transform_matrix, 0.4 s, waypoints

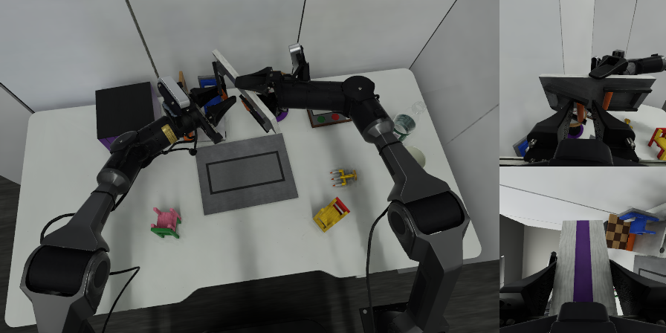R 502 -29 284, 29 94 -18, 12 -22 -97, 84. L 503 17 276, 48 -87 0, -87 -48 -1, 31. Camera 109 12 860, 36 -4 -93, -12 -99 0
right matrix: 0.950 0.125 0.288 0.502 -0.256 -0.222 0.941 -0.029 0.181 -0.967 -0.179 0.284; gripper: 0.084
left matrix: -0.007 -0.875 0.484 0.503 -0.002 -0.484 -0.875 0.017 1.000 -0.007 0.002 0.276; gripper: 0.031

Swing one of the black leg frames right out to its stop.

right matrix: 0.949 0.122 0.289 0.502 -0.258 -0.222 0.940 -0.029 0.179 -0.967 -0.179 0.283; gripper: 0.068
left matrix: 0.016 -0.870 0.493 0.523 0.009 -0.493 -0.870 0.044 1.000 0.018 0.000 0.266; gripper: 0.032
